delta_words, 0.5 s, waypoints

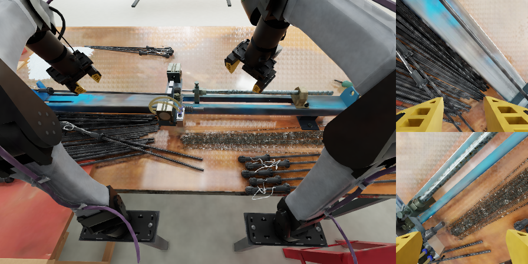R 132 309 431, -8 94 33, 72 28 -63, 76. L -341 332 443, 0 93 36, 70 -25 66, 37. Camera 551, -1 80 61, 100 1 0

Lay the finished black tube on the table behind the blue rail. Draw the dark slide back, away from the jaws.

R left 110 down 45 away 71 tipnear 7 cw 37 tipleft 19 close 1 L left 55 down 44 away 69 ccw 37 tipright 16 close 1
